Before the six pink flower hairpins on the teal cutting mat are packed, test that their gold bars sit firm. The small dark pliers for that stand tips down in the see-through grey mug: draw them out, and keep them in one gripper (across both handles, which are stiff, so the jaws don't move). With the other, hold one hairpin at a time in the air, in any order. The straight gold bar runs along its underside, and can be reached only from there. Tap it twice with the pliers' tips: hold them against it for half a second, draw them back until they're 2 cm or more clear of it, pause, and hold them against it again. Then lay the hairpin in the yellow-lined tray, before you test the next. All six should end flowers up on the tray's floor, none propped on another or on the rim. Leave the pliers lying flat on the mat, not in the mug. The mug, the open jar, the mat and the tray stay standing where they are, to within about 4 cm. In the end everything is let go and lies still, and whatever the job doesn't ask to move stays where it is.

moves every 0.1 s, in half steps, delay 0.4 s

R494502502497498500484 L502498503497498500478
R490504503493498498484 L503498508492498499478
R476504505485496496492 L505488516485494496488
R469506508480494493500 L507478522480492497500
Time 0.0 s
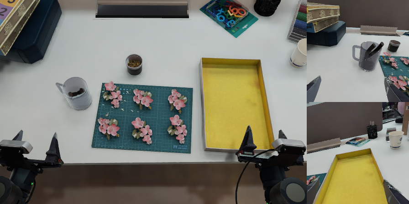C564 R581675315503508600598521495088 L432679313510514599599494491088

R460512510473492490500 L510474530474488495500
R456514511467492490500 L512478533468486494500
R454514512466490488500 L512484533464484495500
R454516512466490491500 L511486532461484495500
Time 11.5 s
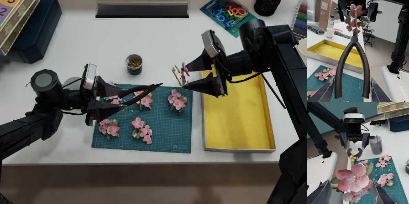C564 R525648337405531489499531595059 L491664331600501503503470405049

hold
hold
hold
L506496501
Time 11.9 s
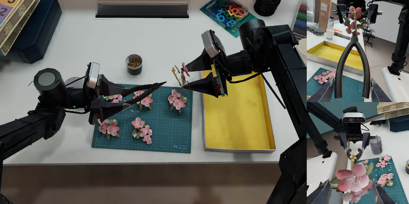C564 R525648337405531489499531595059 L493663331600501503503470405049

L510494503
L514494502
L514494502
L512494503
L512494503
L510496503
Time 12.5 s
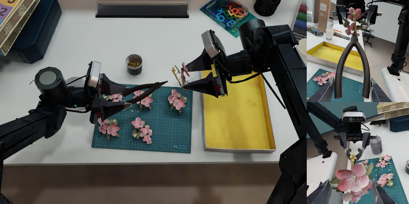C564 R525648337405531489499531595059 L494662331600501502502470405049

L508498501
L506498501
L506498501
L506498501
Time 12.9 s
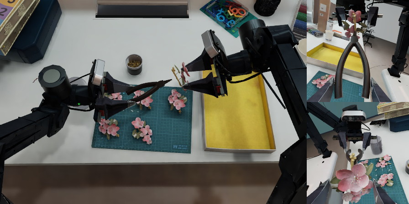C564 R525648337405531489499531595059 L496661332600501502502470405049

L506498501
L507498500
L507498502
L507498502
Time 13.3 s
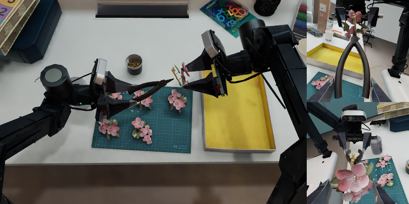C564 R525648337405531489499531595059 L497661332600501502502470405049

L506498501
L508498501
L508496501
L500500500
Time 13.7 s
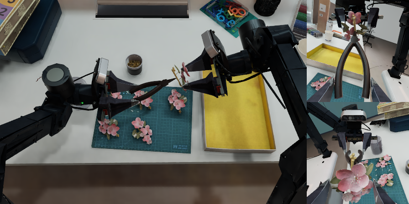C564 R525648337405531489499531595059 L498660332600501502502470405049

hold
hold
hold
hold
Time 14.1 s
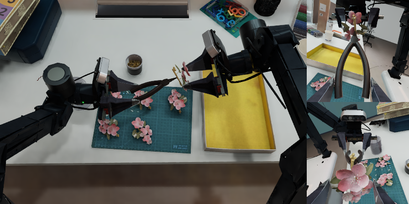C564 R526648337405531490500531595059 L499660332600501502502470405049

hold
hold
hold
L486506498
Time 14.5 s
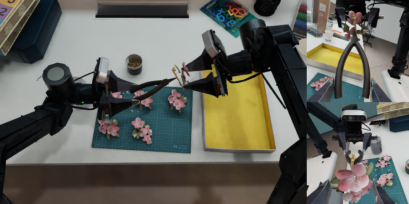C564 R525648337405531490500531595059 L499660332600501502502470405049

L469514496
L461518492
R505500504 L460516490
R505500504 L477508492
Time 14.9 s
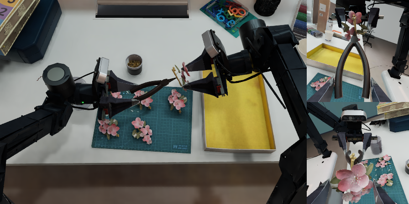C564 R525648337405531489499531595059 L498661332600501502502470405049

R504500502 L492500493
L498498494
L498500494
L499500496
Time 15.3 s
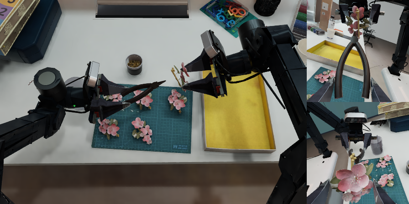C564 R525648337405531489499531595059 L491664332600501503504469405049

L499498496
L512494499
L521490502
L524488505
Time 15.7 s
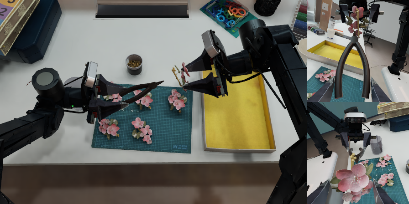C564 R525648337405531489500531595059 L491664332600501503503469405049

L513492508
L510494507
L513494508
L515492506
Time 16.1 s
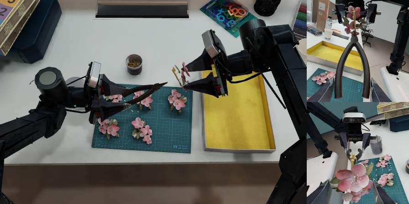C564 R525648337405531489500531595059 L494663331600500501501470405049

L515494506
L510496507
L508498507
L508498507
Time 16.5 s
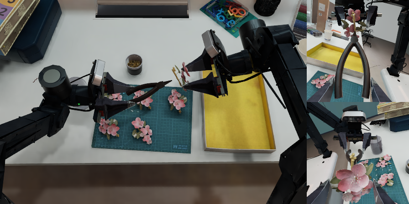C564 R525648337405531489500531595059 L496661332600500501501470405049

L506500505
L504502505
L502502506
L502502506
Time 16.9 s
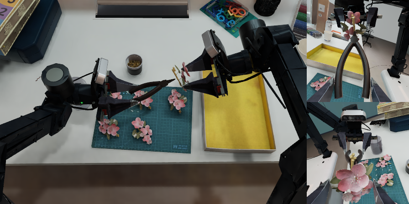C564 R525648337405531489500531595059 L498660332600500501501471404049

L502502506
L502502503
hold
hold
hold
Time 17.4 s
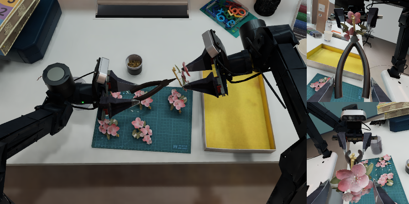C564 R525648337405531490500531595059 L499660332600501501501470405049

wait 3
R512506506498502494490 L478510497
R525512514496506488490 L455520494
R549526525497510480490 L460516493
R564536532496510475490 L478502491502504499490
R566536531496510475490 L488498491
R566536528500510477490 L488498491502502499490
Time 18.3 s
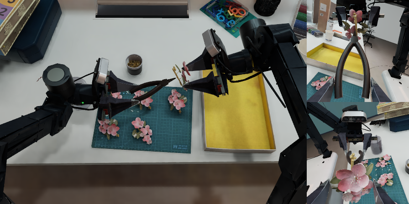C564 R527648338406532490501533595059 L495663333600501504504469405049

R567534529509510478490 L487500492
R570538533510510477490 L488498494
R547526522508506484490 L490496493
R548526524505506484490 L490498493
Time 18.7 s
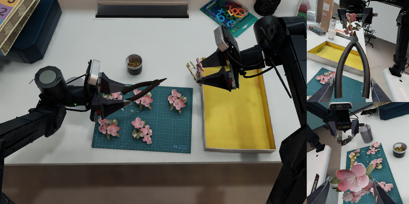C564 R538653344410544496511533594059 L493664333600501505505469405049

R559530528504508479490 L490498493503502500490
R572538533502512476490 L488500494
R550526520501508482490 L490500493
R547524519501506482490 L490500493
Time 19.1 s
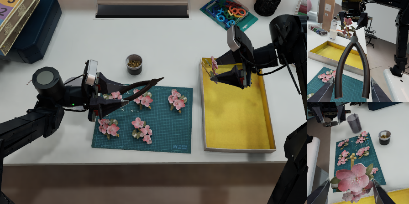C564 R547658349414552502518526595059 L491664334600501506506469405049

R559528528503508480490 L490500493
R574538532500512477490 L487500492500502500490
R552528519500508483490 L491500492
R550524520500508483490 L491500492
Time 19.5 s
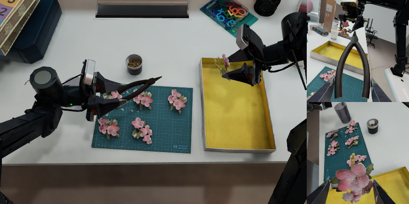C564 R556662353420559507525523594059 L490664334600501507507470405049

R559526528500510480490 L488500494
R575536533499514476490 L486500495
R553526517497510482490 L491500492
R549530518494510482490 L491500492502502499490
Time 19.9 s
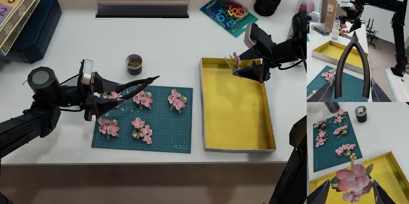C564 R566667359427567512532519593059 L489664334600501508508469405049

R555538523490514480490 L490500493
R557540519488514481490 L488500494
R543552510482516479490 L488502494
R528564504475518476490 L488502494500502500490
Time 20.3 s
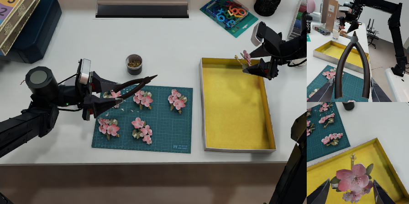C564 R575672364435574516539515591059 L488664335600501508508469405049

R518572501475518474490 L486502495
R517572500478518471490 L486502495
R518560501486518468490 L485502494500502500490
R517550502492518466490 L485502494
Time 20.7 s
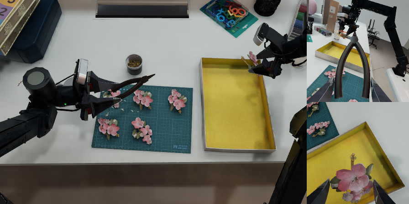C564 R582681367445582513548519585059 L486664335600501510510470405049

R518536504498518464490 L485502494
R518528507501518464490 L487502492500502500490
R519524506499520466490 L488502494
R519520506499520466490 L488502494
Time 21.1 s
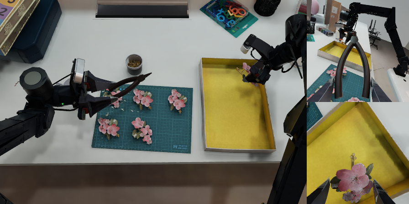C564 R582693366457590506557522579058 L484664336599501511511470405049

R519510506500516470490 L490500493
R518504504501514474490 L491500492502502499490
R520508503501510484490 L492502493
R517512502502506489490 L492500493
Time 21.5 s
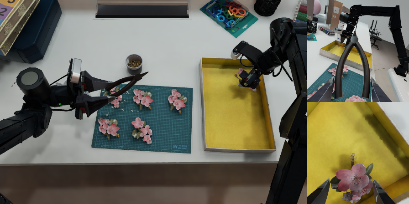C564 R583700366476597506567512573058 L482665337599501513512469406049

R517512502502504493490 L494502495
R517506502502504493490 L495502494
R515506504502504493490 L497502492
R515508504502504493490 L496502491
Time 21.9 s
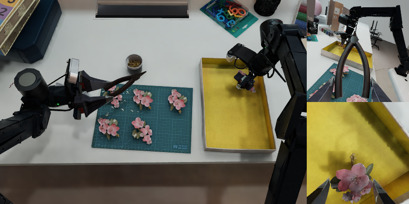C564 R583703366486599506571506570059 L481664337599500513513470405049

R515512504502504493490 L494502492
R515512504502504493490 L495502494
R515506504502504493490 L498500497
R515504504501504494490
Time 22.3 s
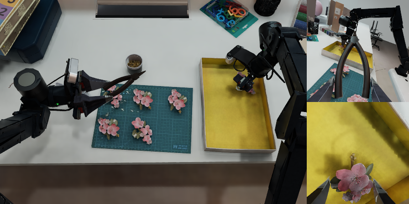C564 R583706366486599506571506570059 L480664337599500513513470405049

R515504504501504494490
R515504504501504494490
R515504504501504494490
R515504504501504494490
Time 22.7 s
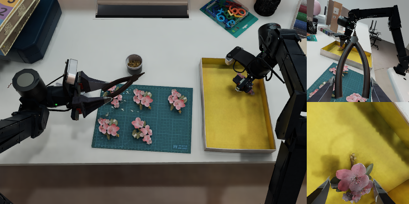C564 R583707366486599506572505570059 L480665336599500512511470405049

R514504502501502494490
R512504503501502494490
R512504503501502494490
R511502502501502494514
R510502500501500494510
R505500496499500498505
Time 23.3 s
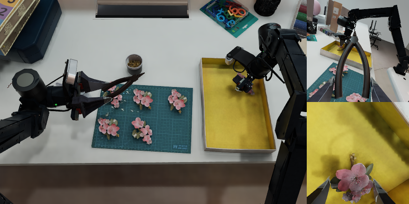C564 R583707366487599506572505569059 L480665336599500512511470405049

R492494496
R490484497
R492476499
R489454498
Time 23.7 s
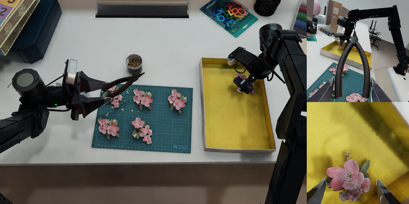C564 R586708366491599507573502568068 L480665336599500512511470405049

R486436495500502503500
R467430490500508503500
R451430482501514502500
R433452478500518500500
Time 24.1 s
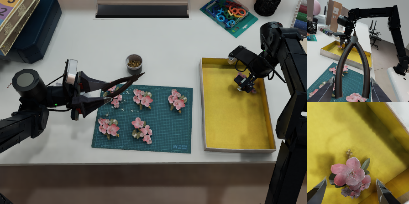C564 R586704366491599507573502568068 L480665336599500512511470405049

R428472477500522500500
R437486480500522500500
R438488484502524499500
R435490484503526498500
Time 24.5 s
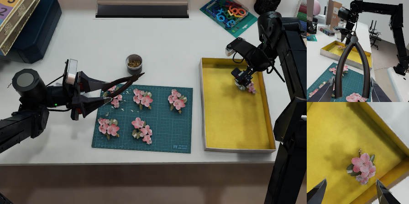C564 R578693365491599508577502564068 L480665336599500512511470405049

R432492483502526499500
R432496483503526500500
R432500483503526498500
R434500485503524498500
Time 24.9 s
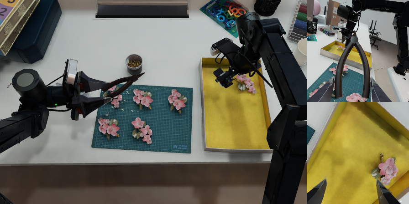C564 R564692360493599508585502553068 L480665336599500512511470405049

R434502485504526499500
R438506484504526499500
R442506486503524500500
R461500492503516500500
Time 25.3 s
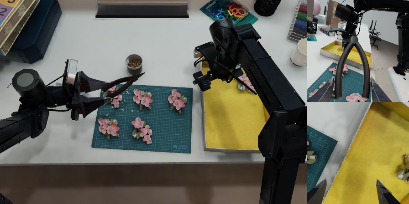C564 R552693357496600508591501542068 L480665336599500512511470405049

R471502494502514499500
R474506495502514499500
R470506493502512499500
R476504495502510499500
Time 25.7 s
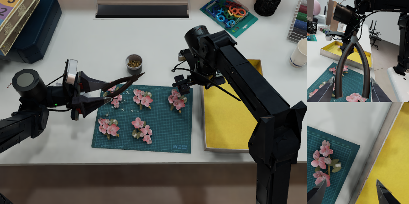C564 R540695354497599510596500530068 L480665336599500512511470405049

R483504498502508499500
R487500500502506499500
R484500499
R485502496502506499500
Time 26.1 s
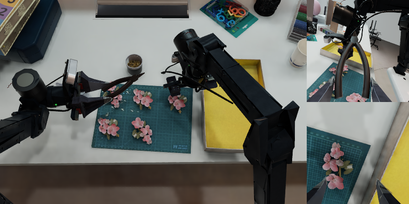C564 R535696352499600510598499522068 L480665336599500512511470405049

R485502496502506499500
R489502498
R494500502
hold
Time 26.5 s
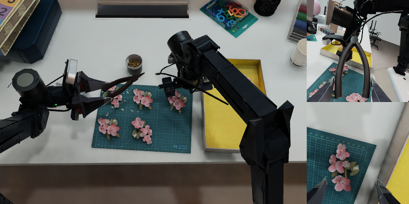C564 R532696352499599510598499519068 L480665336599500512511470405049

hold
hold
hold
hold
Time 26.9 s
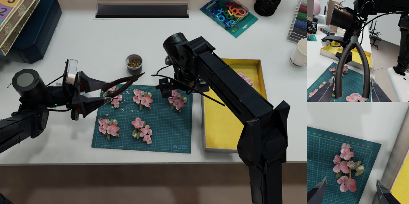C564 R530697351500599510598499518068 L480665336599500512511470405049

hold
hold
R499510498
R497520500500498500500
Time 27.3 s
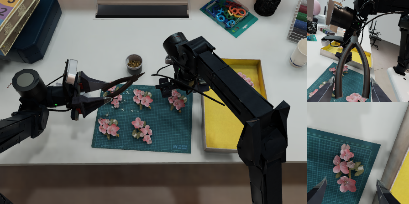C564 R530697352500599511598498517068 L480665336599500512511470405049

R496530498500496500500
R496534501
R496532501500494500500
R496524501500494500500
R497518500
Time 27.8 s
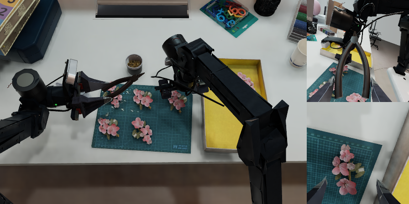C564 R530700351500599511598498517068 L480665336599500512511470405049

R499518498
R499518498
R500518500
R500516500
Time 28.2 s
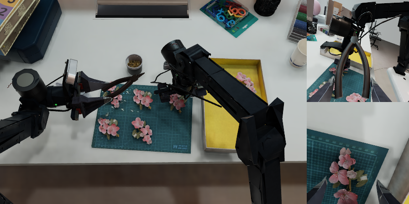C564 R530704351500599511598498519068 L480665336599500512511470405049

R500514500
R500510500500496500478
R500506500500496500478
R502504499500498500488
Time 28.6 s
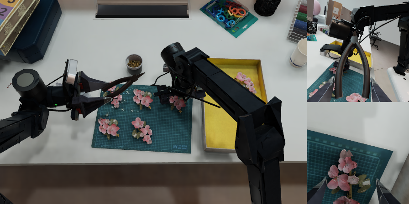C564 R529707351500599511598498519068 L480665336599500512511470405049

R502504499500498500488
R502504499500498500488
hold
hold
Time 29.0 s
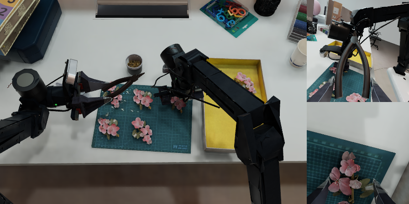C564 R529708351500599511598498520059 L480665336599500512511470405049

hold
hold
hold
hold
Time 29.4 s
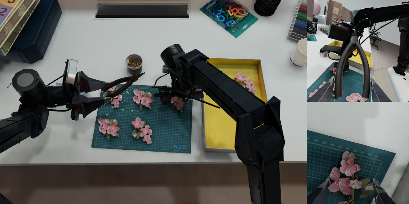C564 R529708351500599511598498521059 L480665336599500512511470405049

R502486499500496503490
R500472500502494506490
R500444497505488514490
R496420495508482521490
R495438496506486515490
R494452492507482520490
R494452485509476526490
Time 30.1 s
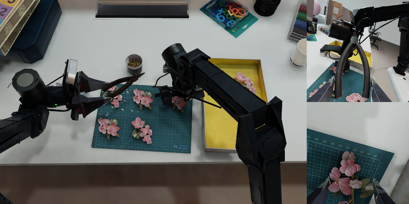C564 R530706351498599512597500523059 L480665336599500512511470405049

R492438489514472532490
R488438491517470532490
R488444487515468534490 L514500489500504500490
R488442487515468534490 L530500480500510500490
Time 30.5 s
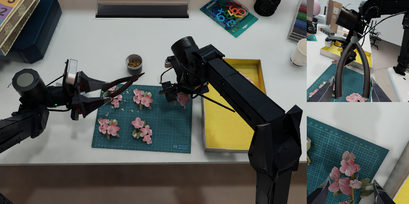C564 R530696350485598515594509533059 L480665336599500512511470405049

R488440487516468535490 L534500479500512500490
R486440485516468535490 L530498483500510500490
R486440485516468535490 L526496488503506500490
R486440485516468535490 L526494491503506500490
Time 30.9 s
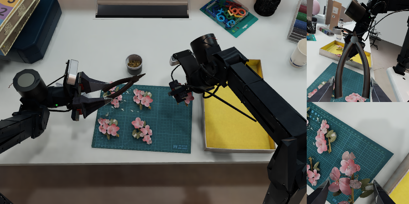C564 R529687348464591519584523550059 L481665335599500510510470405049

R487440482516468535490 L522492496
R487438480516468535490 L519490498
R487436480516468535490 L516490501
R489436478515468534490 L514488502
